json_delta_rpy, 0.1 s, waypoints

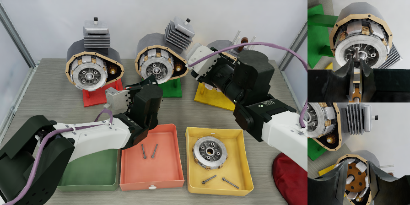R 478 -147 282, 89 43 -15, 39 -54 75, 33. L 503 21 171, 96 19 -19, 19 3 98, 9. Camera 4 0 709, 60 1 -80, 2 -100 0

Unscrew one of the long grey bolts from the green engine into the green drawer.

{"right": {"position": {"x": -0.2, "y": -0.1, "z": 0.6}, "rotation": {"roll": 0.0, "pitch": 0.5, "yaw": -0.2}, "grip": 0.34}, "left": {"position": {"x": -3.7, "y": 1.2, "z": 2.5}, "rotation": {"roll": -0.6, "pitch": 0.7, "yaw": -1.3}, "grip": 0.00}}
